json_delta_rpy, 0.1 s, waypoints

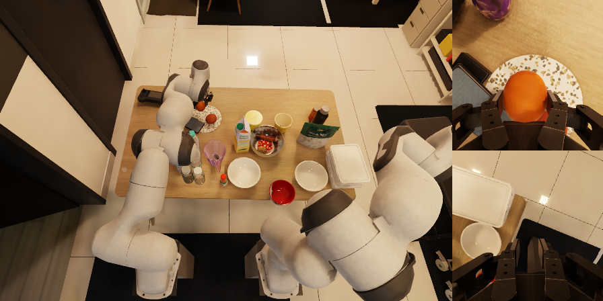R 242 -635 364, 1 -1 -100, -93 -37 0, 26. L 781 108 84, 7 7 -99, 35 -94 -5, 50. Camera -97 -11 1257, 45 -2 -89, 0 -100 2

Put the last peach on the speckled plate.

{"right": {"position": {"x": 0.6, "y": -0.7, "z": 0.3}}, "left": {"position": {"x": 2.6, "y": 0.5, "z": -22.4}, "rotation": {"roll": -0.2, "pitch": -0.1, "yaw": -0.1}, "grip": 0.13}}
